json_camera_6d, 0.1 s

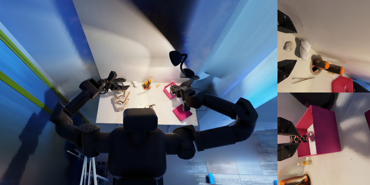R 268 -39 1235, -22 -27 94, -95 28 -14, 15. L -99 -73 1298, 73 -9 68, 48 77 -41, 59. Camera 1173, 0 -47 -88
{"right": {"position": [0.268, -0.039, 1.235], "rotation": [0.226, 0.919, 0.322, -0.950, 0.282, -0.137], "gripper": 0.015}, "left": {"position": [-0.099, -0.073, 1.298], "rotation": [0.493, -0.627, -0.603, 0.480, 0.775, -0.411], "gripper": 0.059}}

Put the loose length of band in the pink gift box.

{"right": {"position": [0.269, -0.025, 1.260], "rotation": [0.225, 0.923, 0.312, -0.950, 0.280, -0.141], "gripper": 0.000}, "left": {"position": [-0.099, -0.073, 1.298], "rotation": [0.495, -0.626, -0.603, 0.479, 0.775, -0.411], "gripper": 0.059}}
